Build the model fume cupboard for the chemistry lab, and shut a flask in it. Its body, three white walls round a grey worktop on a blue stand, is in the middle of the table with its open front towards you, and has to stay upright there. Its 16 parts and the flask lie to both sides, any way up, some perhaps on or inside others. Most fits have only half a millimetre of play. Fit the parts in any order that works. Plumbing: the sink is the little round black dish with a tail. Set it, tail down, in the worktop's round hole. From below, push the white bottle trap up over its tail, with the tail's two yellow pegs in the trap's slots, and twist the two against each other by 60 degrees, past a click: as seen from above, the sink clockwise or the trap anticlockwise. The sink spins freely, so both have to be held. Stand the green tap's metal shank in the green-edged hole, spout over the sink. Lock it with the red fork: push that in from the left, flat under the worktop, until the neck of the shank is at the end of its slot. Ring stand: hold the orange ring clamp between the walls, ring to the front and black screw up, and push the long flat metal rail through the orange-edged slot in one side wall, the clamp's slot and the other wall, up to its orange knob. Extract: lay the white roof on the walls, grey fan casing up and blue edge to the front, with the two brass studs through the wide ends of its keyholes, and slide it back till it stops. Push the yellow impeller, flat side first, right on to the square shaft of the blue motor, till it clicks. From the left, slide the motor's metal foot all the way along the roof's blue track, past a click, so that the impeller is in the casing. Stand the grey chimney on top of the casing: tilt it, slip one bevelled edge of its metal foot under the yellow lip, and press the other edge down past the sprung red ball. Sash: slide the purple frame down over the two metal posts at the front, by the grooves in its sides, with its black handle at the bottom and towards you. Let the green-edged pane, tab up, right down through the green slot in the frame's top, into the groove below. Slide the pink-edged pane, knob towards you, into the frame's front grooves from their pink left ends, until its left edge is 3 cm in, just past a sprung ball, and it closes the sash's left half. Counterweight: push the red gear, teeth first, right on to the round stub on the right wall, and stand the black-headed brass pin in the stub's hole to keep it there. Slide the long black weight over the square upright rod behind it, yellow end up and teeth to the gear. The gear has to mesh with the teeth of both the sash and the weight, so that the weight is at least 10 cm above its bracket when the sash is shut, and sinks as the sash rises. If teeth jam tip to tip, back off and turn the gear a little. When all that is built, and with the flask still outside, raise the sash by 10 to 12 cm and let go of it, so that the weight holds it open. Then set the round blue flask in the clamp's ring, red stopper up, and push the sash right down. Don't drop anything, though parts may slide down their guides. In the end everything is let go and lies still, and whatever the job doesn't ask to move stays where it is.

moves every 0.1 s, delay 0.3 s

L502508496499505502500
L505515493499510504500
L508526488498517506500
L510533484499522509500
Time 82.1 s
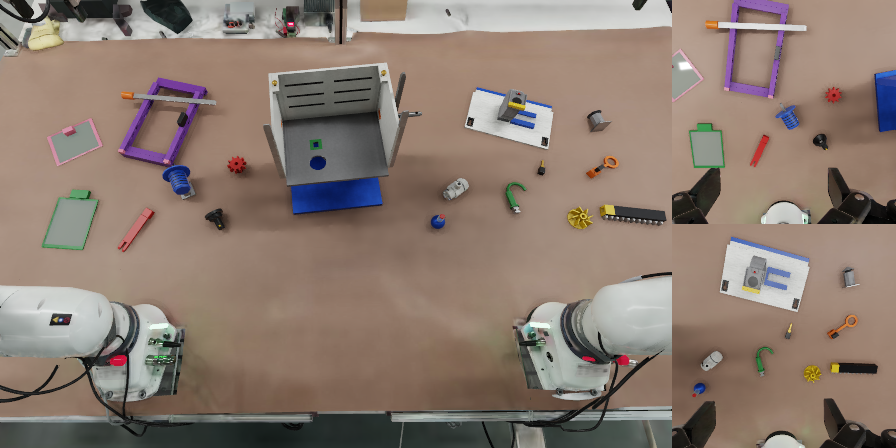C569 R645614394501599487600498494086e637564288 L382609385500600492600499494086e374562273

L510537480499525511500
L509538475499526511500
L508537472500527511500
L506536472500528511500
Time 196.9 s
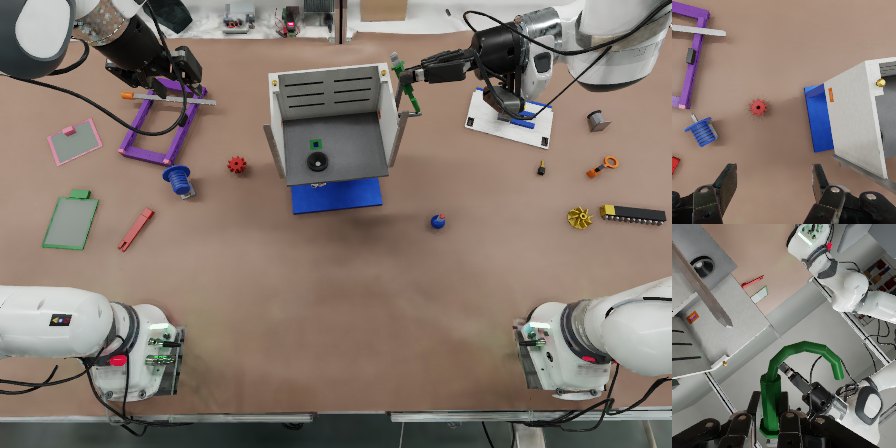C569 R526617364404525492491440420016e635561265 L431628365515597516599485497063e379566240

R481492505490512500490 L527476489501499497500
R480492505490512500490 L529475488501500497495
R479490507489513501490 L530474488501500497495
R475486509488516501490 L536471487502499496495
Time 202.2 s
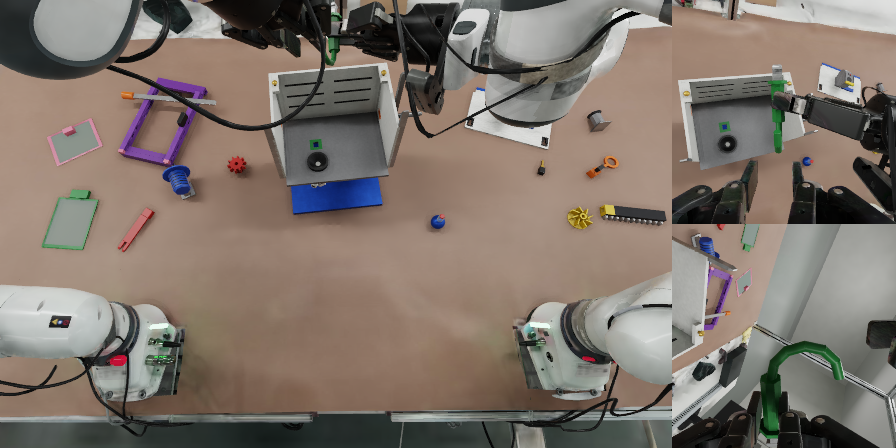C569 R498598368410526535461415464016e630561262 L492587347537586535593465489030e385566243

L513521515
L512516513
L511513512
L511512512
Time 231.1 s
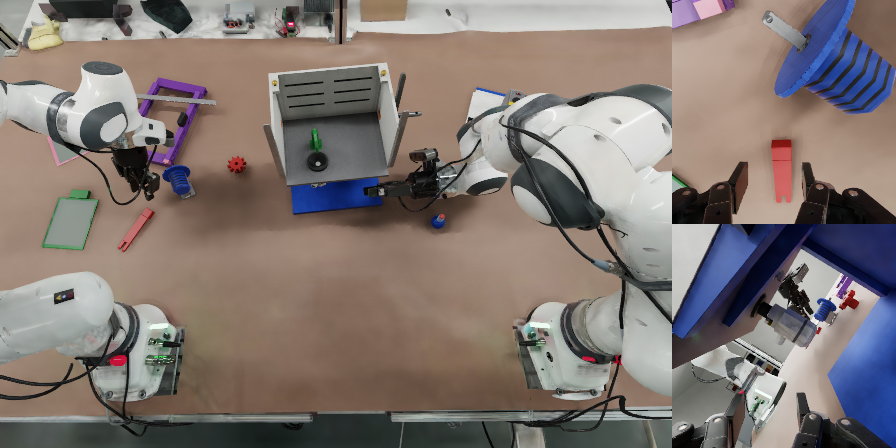C569 R519707351402494483486584552044e586602314 L366716355481591463588499452046e370568296

L499495498
L499496498
L499497498
L499498498
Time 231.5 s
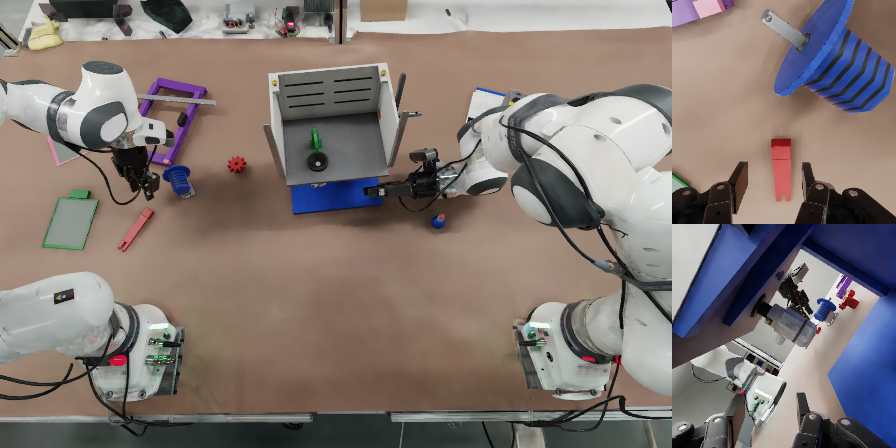C569 R519707351402494483486584552044e586602314 L366715355480591463587499452046e370568296

L499500497
L500501496
L500502497
L500501498
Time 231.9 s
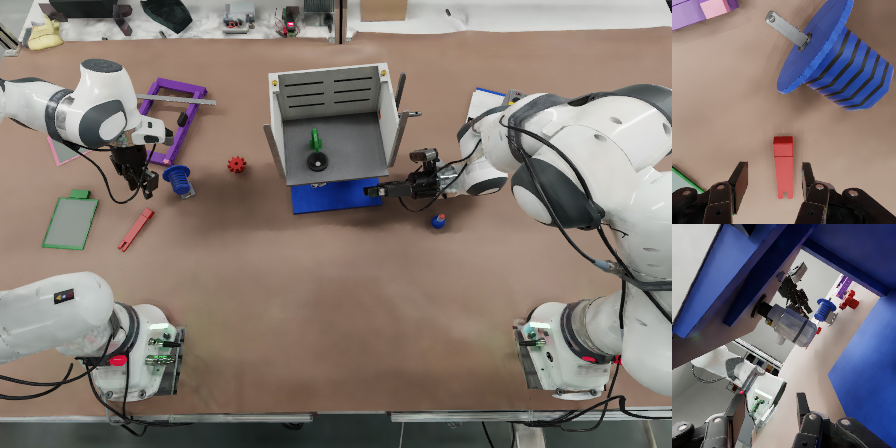C569 R519707351402494483486584552044e586602314 L366714355480591463587500451046e371567295

hold
hold
hold
hold
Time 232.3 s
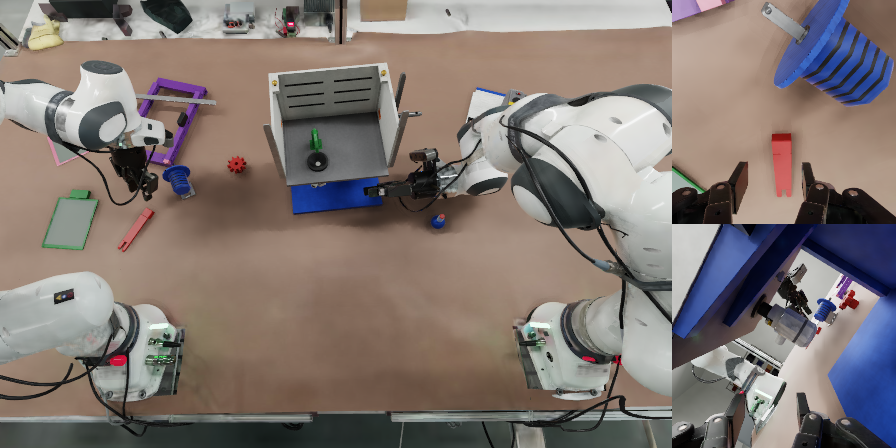C569 R519707351402494483486584552044e586602314 L366714354479590463587500451046e371567295

hold
hold
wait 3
L499512496
L497522492
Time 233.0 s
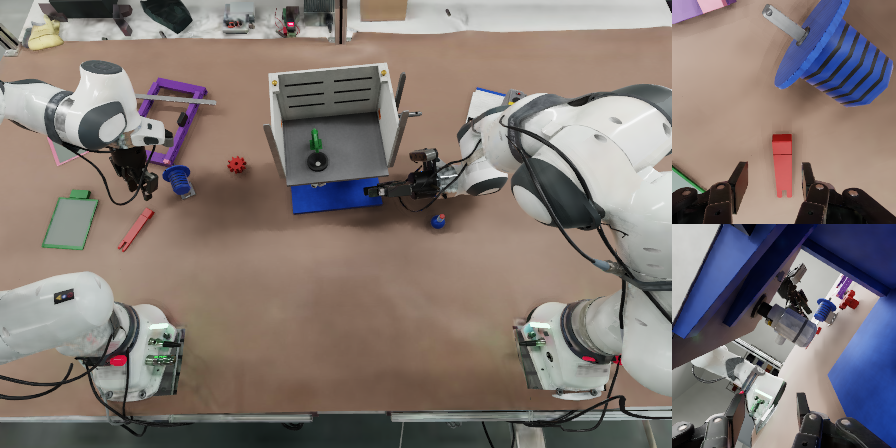C569 R519707351402494483486584552044e586602314 L366714354479591463587500451046e371567294

L497522492
L495527491
L495529494
L495530495
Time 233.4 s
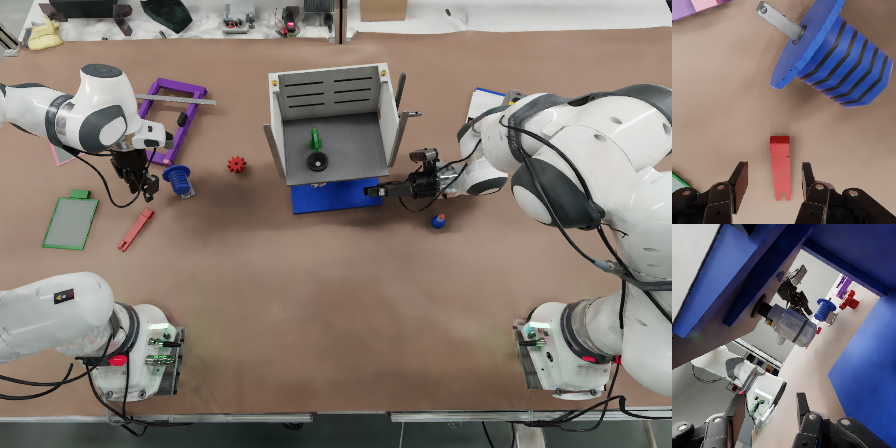C569 R519707351402494483486584552044e586602314 L366716353480591464587500451046e371567295

L496530496
L497525498
L498522499
L498520500
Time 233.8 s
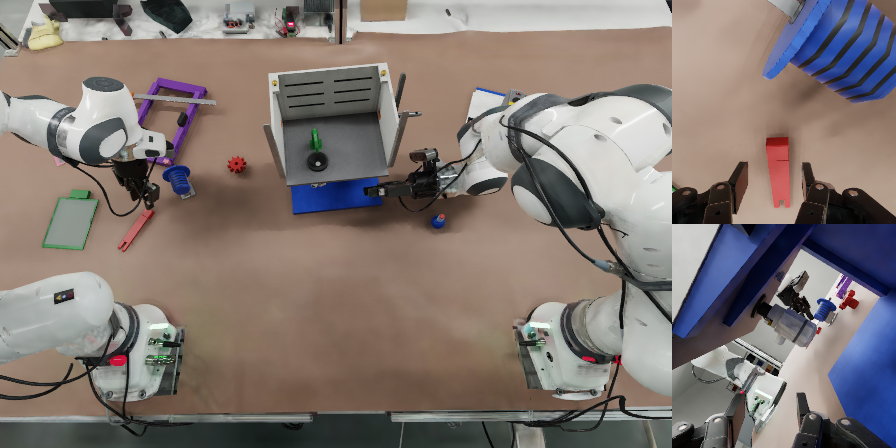C569 R519707351402494483486584552044e586602314 L364721350480591464587500450046e370568296

L497519500
L497519499
L497519499
L497519499
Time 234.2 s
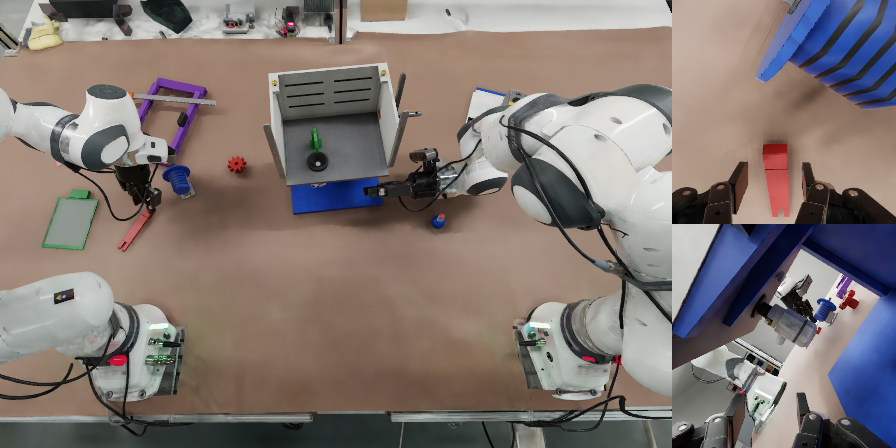C569 R519707351402494483486584552044e586602314 L364725348480591464587500451046e368569299

L498517500
L499515501
L499513501
L499511502
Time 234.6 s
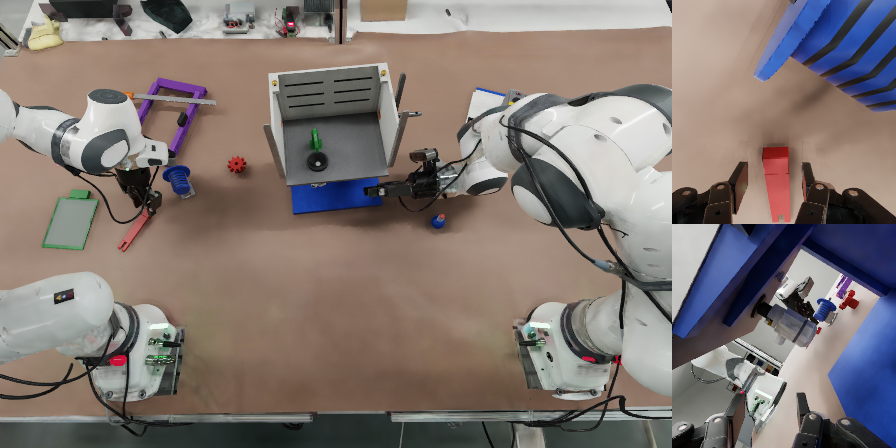C569 R519707351402494483486584552044e586602314 L363727347480591464587500451046e367570301

L499511502
L500510502
L500508503
L500504504
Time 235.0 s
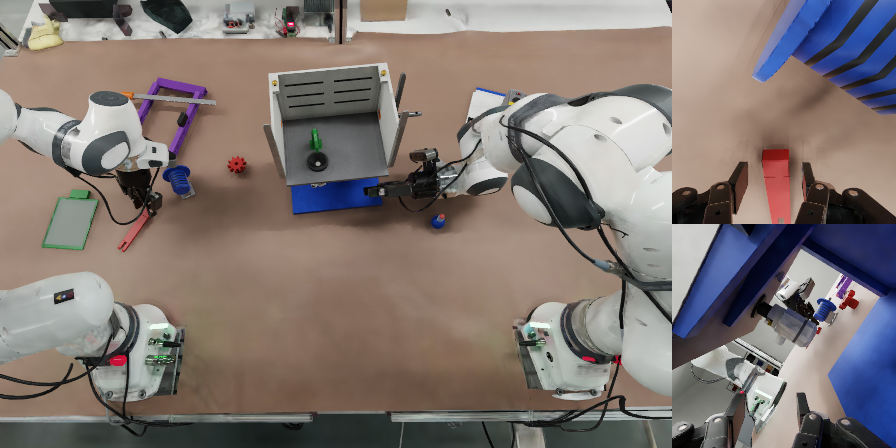C569 R519707351402494483486584552044e586602314 L363729347480591464587500451046e367571302

L500501505
L500499504
L500497502
L499497500
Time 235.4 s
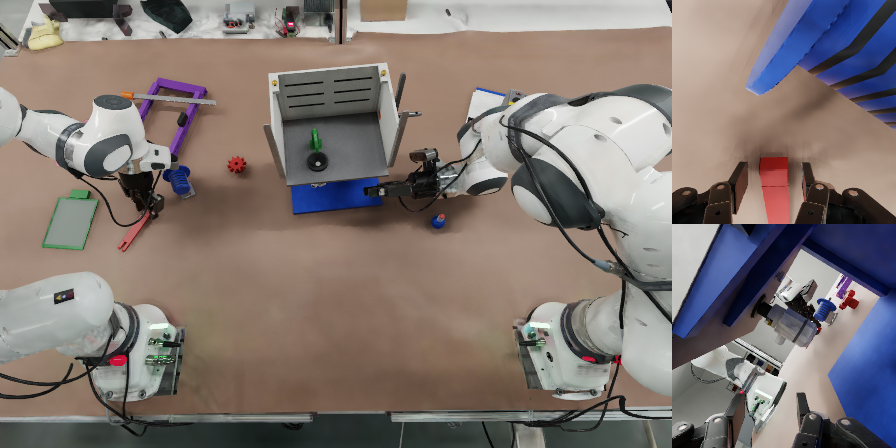C569 R519707351402494483486584552044e586602314 L363731347480591463587500451046e366572304

L499497498
L499498498
L499498497
L499498498
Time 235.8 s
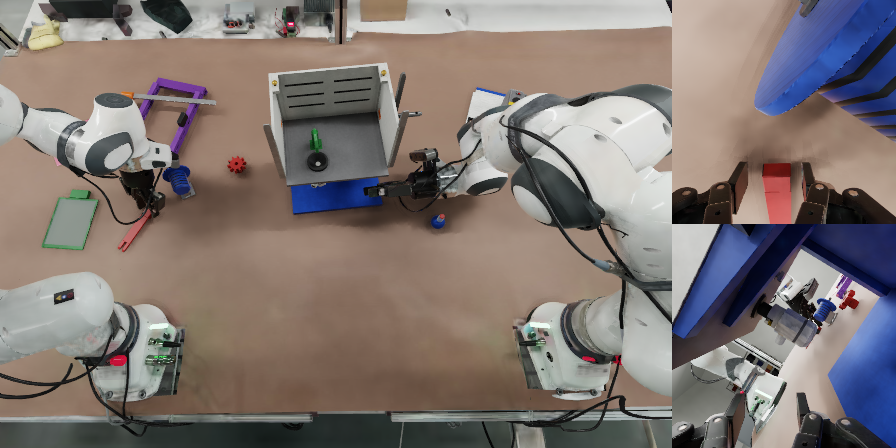C569 R519707351402494483486584552044e586602314 L363731348480591464587500451046e366572305

L499498498
L499498499
L499498499
L499498499
L500498500500500500460
L500498500500500500460
L500498500500500500460
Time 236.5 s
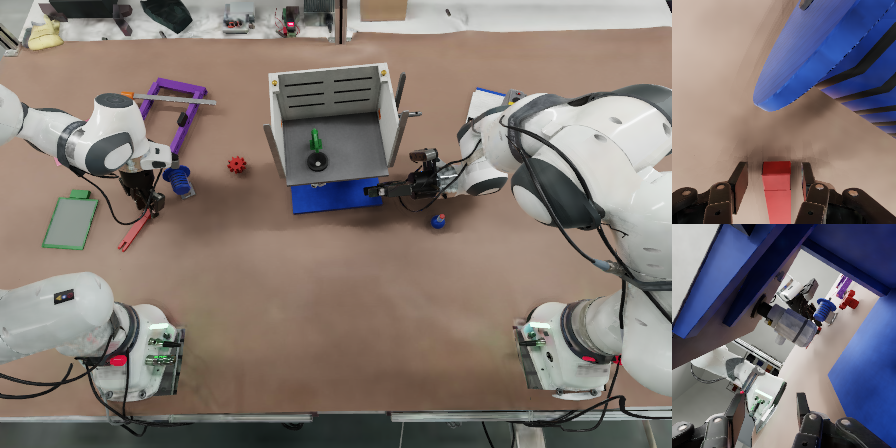C569 R519707351402494483486584552044e586602314 L363731348480591463587500451046e366572305

L500498500500500500473
L500498500500500500477
L500498500500500500477
L500498500500500500477
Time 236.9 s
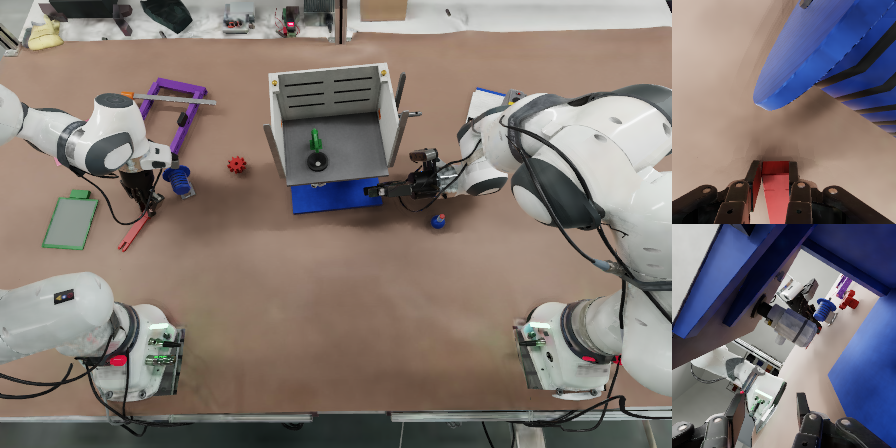C569 R519707351402494483486584552044e586602314 L363731348480591463587500451024e366572305

hold
hold
hold
hold
hold
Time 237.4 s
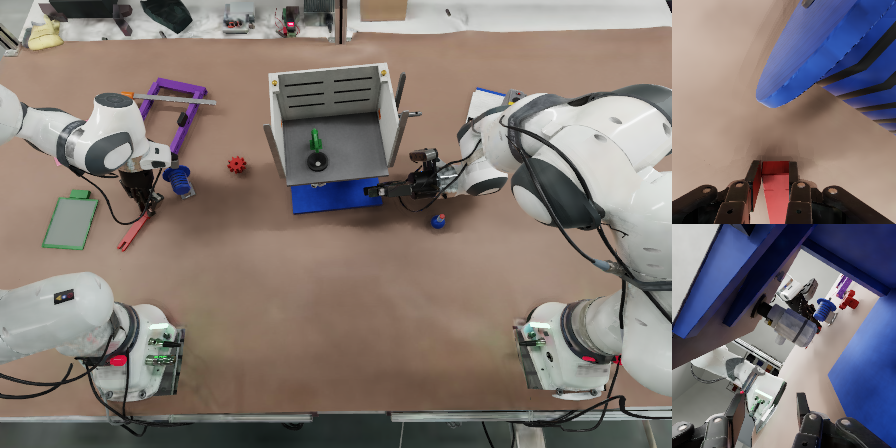C569 R519707351402494483486584552044e586602314 L363731348479591463587500451024e366572305

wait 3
L501488499
L501476500500498499490
L504472502500491499490
L506471504500485499490
L507475506500480499490
L507481507500476498490
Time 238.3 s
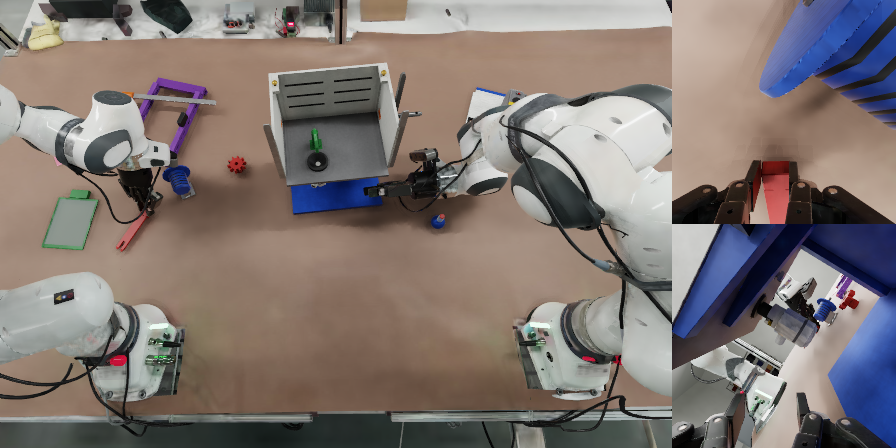C569 R519707351402494483486584552044e586602314 L363727348480590462589500454024e367571302

L508485509500473498490
L507487509499472499490
L505487510499471499490
L505487510499471499490
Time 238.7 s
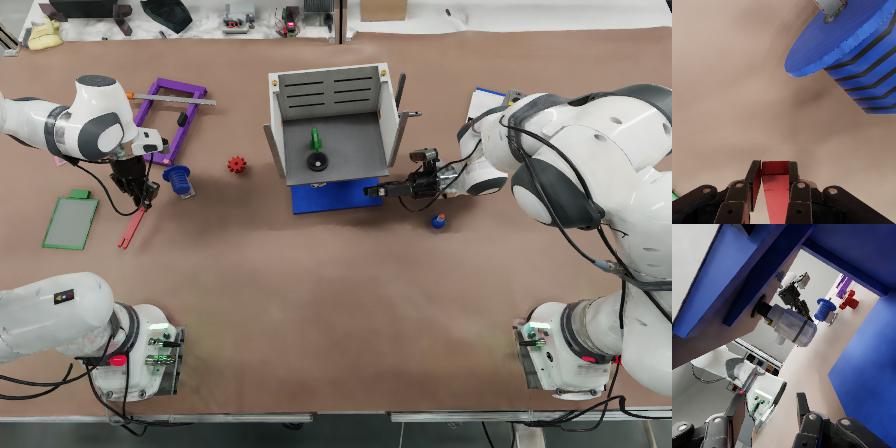C569 R519707351402494483486584552044e586602314 L366719349490590459596499474024e369568297

L505486511499470499490
L505486510499470499490
L507485511499470499490
L509485511500470499490
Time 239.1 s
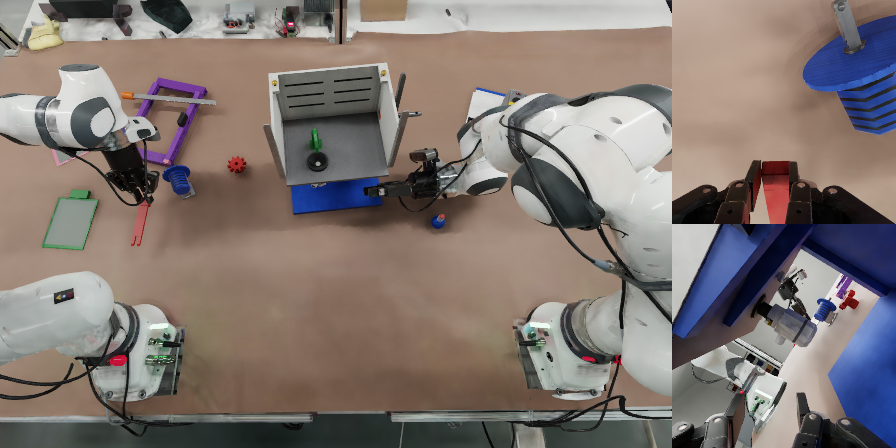C569 R519707351402494483486584552044e586602314 L369716351502590456600498501024e368568296

L515485512500470499490
L520485512499470499490
L528485512499471499490
L535485514499471499490
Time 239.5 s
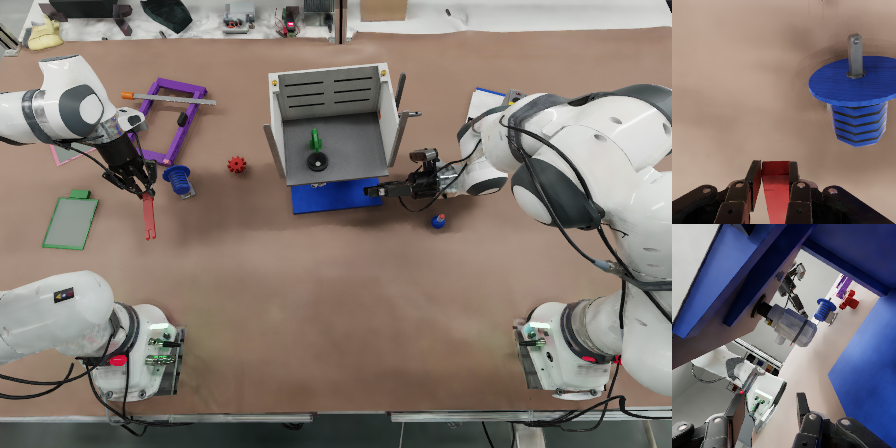C569 R519707351402494483486584552044e586602314 L373711353515590458596498529024e369567294

L541486515499472499490
L545487514499473499490
L536490511499479500490
L536491510499479500490
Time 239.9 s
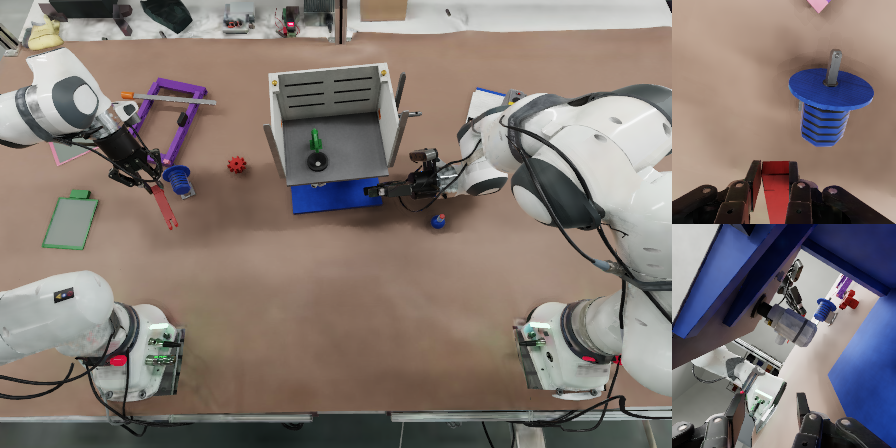C569 R519707351402494483486584552044e586602314 L381708356526589462585497552024e370566292

L537491510499478500490
L532493509500480500490
L533493510500479501490
L535493511501477501490
